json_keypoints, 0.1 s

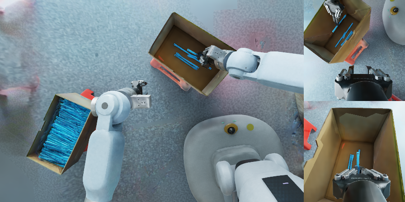R 557 129 466, 27 36 -89, 79 -61 -1, 6. L 455 368 606, 10 -23 -97, -98 16 -14, 36. Camera 478 250 1515, -9 11 -99, -19 -98 -10
{"right": {"points": [524.0, 85.7, 573.2, 546.3, 137.2, 466.3, 566.8, 121.5, 466.1]}, "left": {"points": [443.1, 394.7, 722.6, 428.2, 372.0, 602.5, 482.5, 363.3, 610.3]}}

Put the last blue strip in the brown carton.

{"right": {"points": [524.1, 87.9, 557.7, 548.0, 137.2, 450.4, 563.9, 125.1, 450.2]}, "left": {"points": [443.2, 394.8, 722.6, 427.9, 372.0, 602.5, 482.9, 363.3, 610.3]}}
